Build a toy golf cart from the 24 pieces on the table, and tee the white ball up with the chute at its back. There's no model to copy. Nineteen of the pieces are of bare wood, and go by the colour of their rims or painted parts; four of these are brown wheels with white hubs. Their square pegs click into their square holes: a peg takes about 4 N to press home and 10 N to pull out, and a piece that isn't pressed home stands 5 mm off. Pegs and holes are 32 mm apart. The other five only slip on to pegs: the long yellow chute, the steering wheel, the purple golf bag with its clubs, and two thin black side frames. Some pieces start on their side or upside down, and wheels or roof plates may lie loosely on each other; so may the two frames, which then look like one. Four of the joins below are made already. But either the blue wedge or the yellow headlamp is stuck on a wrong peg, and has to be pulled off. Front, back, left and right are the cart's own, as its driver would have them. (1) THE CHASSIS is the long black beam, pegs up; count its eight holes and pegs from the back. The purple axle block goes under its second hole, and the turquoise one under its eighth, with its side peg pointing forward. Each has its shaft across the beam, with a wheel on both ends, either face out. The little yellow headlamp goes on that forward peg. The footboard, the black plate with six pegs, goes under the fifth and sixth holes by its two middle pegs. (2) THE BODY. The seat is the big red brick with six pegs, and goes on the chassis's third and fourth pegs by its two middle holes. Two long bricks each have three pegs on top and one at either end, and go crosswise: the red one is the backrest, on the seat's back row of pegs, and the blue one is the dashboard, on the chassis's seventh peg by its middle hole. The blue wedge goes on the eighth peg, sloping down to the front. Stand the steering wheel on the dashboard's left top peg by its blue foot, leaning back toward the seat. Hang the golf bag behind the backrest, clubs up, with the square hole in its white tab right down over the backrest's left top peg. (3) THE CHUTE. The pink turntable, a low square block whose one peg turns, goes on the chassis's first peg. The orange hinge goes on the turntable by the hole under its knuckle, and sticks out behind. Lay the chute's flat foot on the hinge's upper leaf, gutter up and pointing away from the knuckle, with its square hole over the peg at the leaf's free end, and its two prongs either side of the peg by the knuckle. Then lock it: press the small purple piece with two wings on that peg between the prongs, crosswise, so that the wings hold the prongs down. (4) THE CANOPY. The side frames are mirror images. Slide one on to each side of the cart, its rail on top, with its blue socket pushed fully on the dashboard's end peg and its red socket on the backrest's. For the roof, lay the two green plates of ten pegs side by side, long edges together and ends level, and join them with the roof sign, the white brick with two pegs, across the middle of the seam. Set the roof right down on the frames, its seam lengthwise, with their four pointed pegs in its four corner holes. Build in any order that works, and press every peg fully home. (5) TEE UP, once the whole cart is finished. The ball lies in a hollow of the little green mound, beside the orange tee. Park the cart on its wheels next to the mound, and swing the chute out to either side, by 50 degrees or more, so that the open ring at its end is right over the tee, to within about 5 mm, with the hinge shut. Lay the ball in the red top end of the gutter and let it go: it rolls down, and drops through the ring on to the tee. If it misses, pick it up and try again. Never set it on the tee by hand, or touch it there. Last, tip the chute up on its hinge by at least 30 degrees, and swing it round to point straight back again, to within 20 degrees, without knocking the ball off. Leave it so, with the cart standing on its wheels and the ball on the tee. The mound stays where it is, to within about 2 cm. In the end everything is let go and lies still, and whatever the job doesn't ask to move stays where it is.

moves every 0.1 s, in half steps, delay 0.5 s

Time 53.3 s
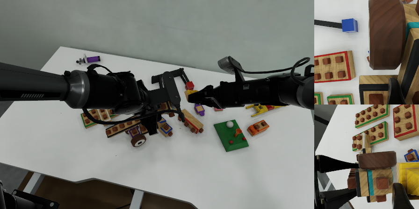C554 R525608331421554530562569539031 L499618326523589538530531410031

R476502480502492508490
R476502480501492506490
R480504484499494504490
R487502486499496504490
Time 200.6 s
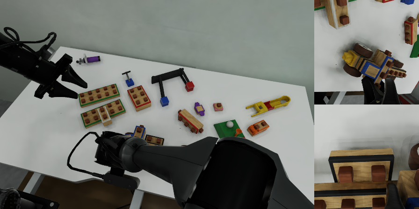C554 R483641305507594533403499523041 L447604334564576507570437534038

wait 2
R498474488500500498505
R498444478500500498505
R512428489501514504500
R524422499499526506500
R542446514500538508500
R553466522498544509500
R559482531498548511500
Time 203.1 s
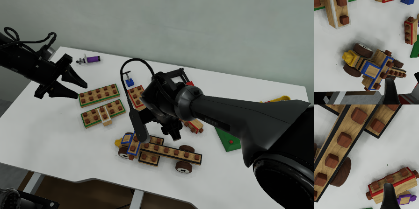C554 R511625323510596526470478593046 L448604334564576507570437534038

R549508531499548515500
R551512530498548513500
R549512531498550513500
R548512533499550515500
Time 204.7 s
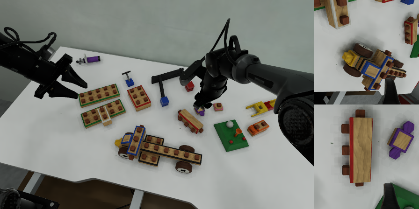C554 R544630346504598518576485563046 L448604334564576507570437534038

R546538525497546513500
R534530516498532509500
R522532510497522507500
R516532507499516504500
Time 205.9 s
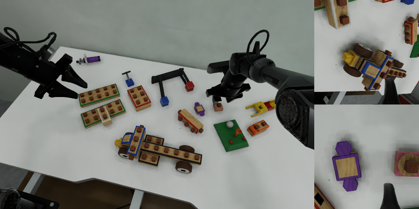C554 R559644355499599516599499516046 L448604334564576507570437534038

R507508505
R505504503
R504506499
R504506499
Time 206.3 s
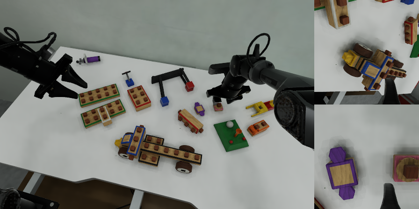C554 R560646356498599516599499513046 L448604334564576507570437534038

R504506497
R504506497
R502506498
R501504496
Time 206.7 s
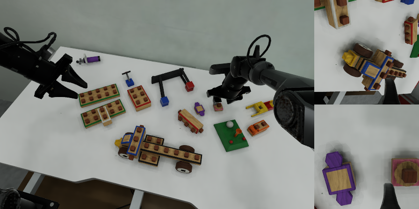C554 R560647357498598517599500512046 L448604334564576507570437534038

R499504496
hold
hold
hold
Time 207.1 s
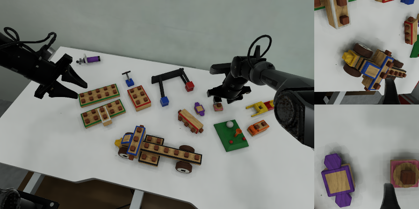C554 R561647357498598518599500512046 L448604334564576507570437534038

R497514505
R495526507
R494530509
R494524511
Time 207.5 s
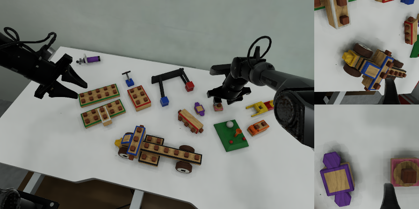C554 R561648356498599517599500511046 L448604334564576507570437534038

R493516514
R493512514
R493510514
R495510513
R495510513
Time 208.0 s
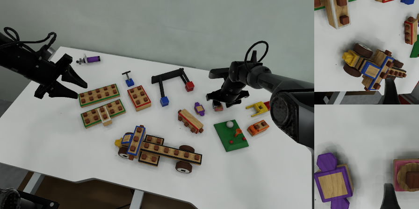C554 R561653356498599515599500511046 L448604334564576507570437534038

R494506511
R494500511
R494494509
R492492510
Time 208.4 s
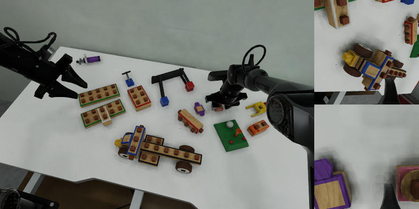C554 R561656357498599516599500511046 L448604334564576507570437534037

R494492509
R494492509
R495494507
R497496505
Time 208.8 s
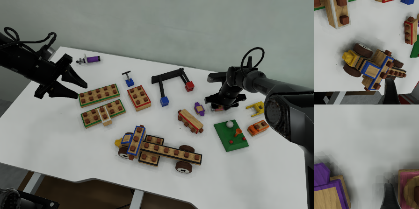C554 R561658357498599516599500511046 L448604334564576507570437534037

hold
hold
hold
hold
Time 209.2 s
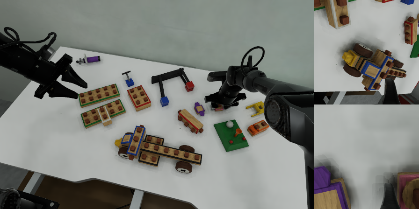C554 R561657358498599517599500511046 L448604334564576507570437534037

R500502498500498500460
R500502498500498500460
R500502498500500500469
R500502498500500500471
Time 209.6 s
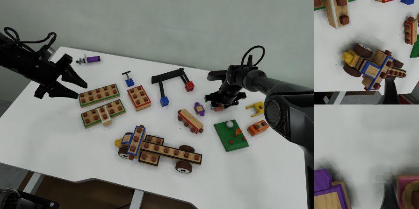C554 R561657359498598517599500511046 L448604334564576507570437534037

R500502498500500500471
R500502498500500500471
hold
hold
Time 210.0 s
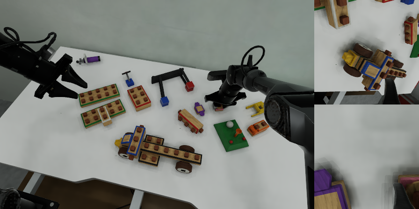C554 R561657359498598517599500511030 L448604334564576507570437534037

hold
hold
R499470496
R499438494
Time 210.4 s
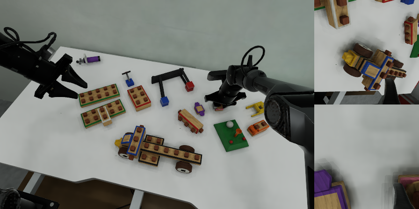C554 R561657359498598518599500511030 L448604334564576507570437534037

R487410474498484500490
R474392454500470500490
R467412437500460500490
R461436430500456498490
R473462446498466498490
R471470449502464500490
R468470445502460500490
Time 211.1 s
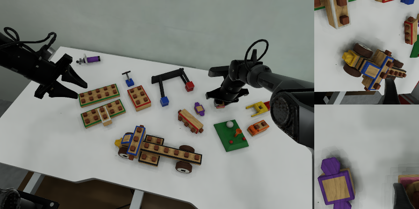C554 R558644354496598518598500520030 L448604334564576507570437534037

R475474458504468501490
R470476455504466501490
R469476447504462501490
R476480460502470500490
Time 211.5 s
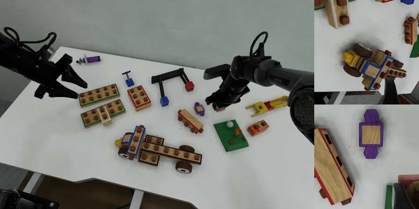C554 R554638344494599514592500538030 L448604334564576507570437534037

R472482455502466500490
R469484447504462499490
R475486458504470499490
R470488455502466502490
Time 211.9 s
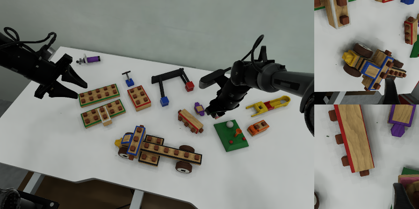C554 R549635335490599513583501556030 L448604334564576507570437534037

R468488445502462502490
R475488458502468502490
R472490453502466502490
R468492445504462499490
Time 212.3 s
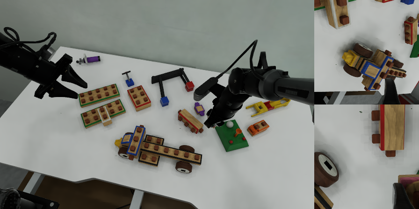C554 R544633325488599511569501572030 L448604334564576507570437534037

R475494458504470499490
R473496459502470500490
R474496461502470502490
R475498456502470502490
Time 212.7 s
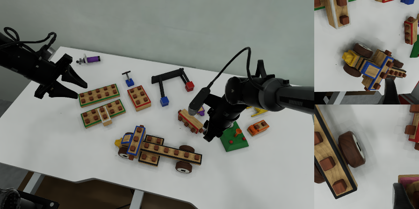C554 R539632316485599508554501584030 L448604334564576507570437534037

R482498473502480502490
R489506484502486502490
R490512490502490502490
R490516490502490500490
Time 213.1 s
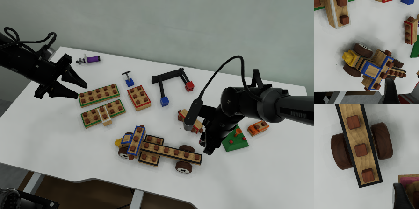C554 R535632308484599506538501593030 L448604334564576507570437534037

R492516489500492500490
R494518491500492500490
R496518491498494500490
R496518491498494500490
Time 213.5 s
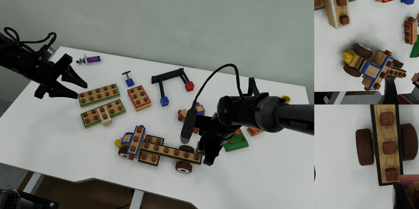C554 R533634304483598505529500596030 L448604334564576507570437534037

R494518491498494500490
R496516493
R497510495
R499506496
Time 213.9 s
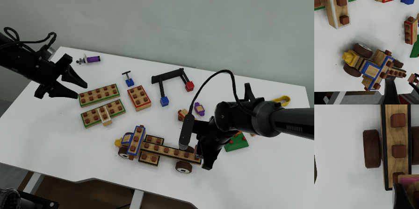C554 R532636303483598505526499597030 L448604334564576507570437534037

R500504498
hold
hold
hold
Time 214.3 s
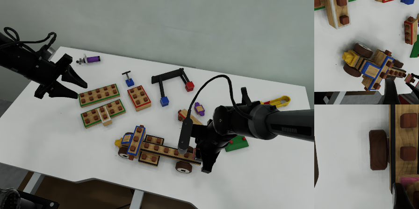C554 R531637301483598505524500597030 L448604334564576507570437534037

hold
hold
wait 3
R498500502
R499502504
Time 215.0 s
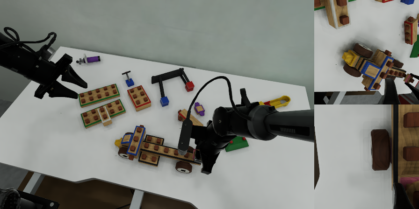C554 R531638301483598504523500597030 L448604334564576507570437534037

R499504504
R499506504
R499504504
R497500507
R499498506
R499498506
R499498506
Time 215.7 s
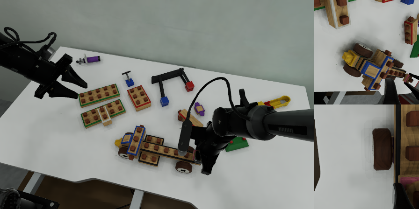C554 R531639301483598503523501597030 L448604334564576507570437534037

R499498504
R499498504
hold
hold
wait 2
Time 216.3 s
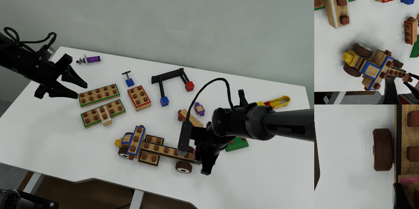C554 R531639301483598503523501597030 L448604334564576507570437534037

R500502500
R498506500
R498510500
R500512500
R500510498
R500506500
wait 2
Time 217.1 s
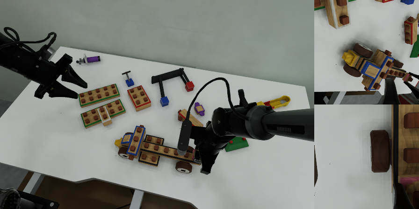C554 R531640302483598504524500597030 L448604334564576507570437534037

hold
R504516491497498496490
R505528485495496495490
R505526485495496495490
